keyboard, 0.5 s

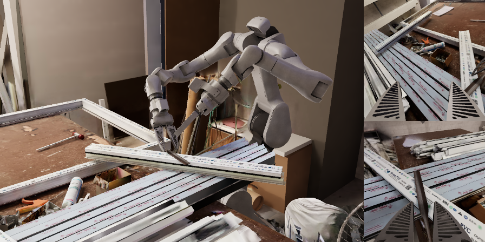R -55 714 1613, 26 69 -67, -94 2 -34, 48. L -11 557 1414, -68 72 -13, 8 25 96, 119. Camera 887, 0 34 94, 100 0 0

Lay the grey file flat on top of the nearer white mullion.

R> a1 r32 w4 z2
